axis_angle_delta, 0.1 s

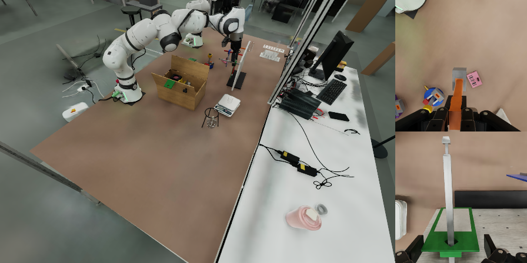R 601 27 211, 19 2 -98, -13 99 0, 88. L 328 416 336, 6 -8 -100, 82 57 1, 15. Camera 847 -1159 868, -23 55 -81, 88 47 7

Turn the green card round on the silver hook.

right position: 0.4 -0.3 -0.9; rotation: -0.07 -0.43 -0.90 1.7
left position: 0.0 0.0 0.0; gripper: 0.0
